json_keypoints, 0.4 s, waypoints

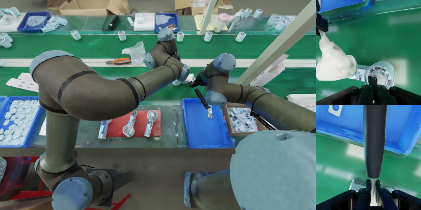R 559 -210 110, 31 11 -94, -34 94 0, 9. L 659 -124 82, 0 -34 -94, 0 94 -34, 1. Camera 108 4 760, 43 1 -90, 3 -100 0
{"right": {"points": [521.8, -223.5, 222.9, 563.8, -223.5, 109.6, 553.9, -196.3, 109.6]}, "left": {"points": [659.2, -82.7, 194.3, 658.8, -114.1, 78.1, 658.8, -133.5, 85.1]}}

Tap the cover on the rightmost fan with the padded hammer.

{"right": {"points": [531.5, -228.9, 220.7, 572.1, -224.6, 107.4, 565.2, -205.7, 107.5]}, "left": {"points": [658.8, -82.5, 189.1, 658.3, -114.0, 72.8, 658.3, -133.1, 79.8]}}
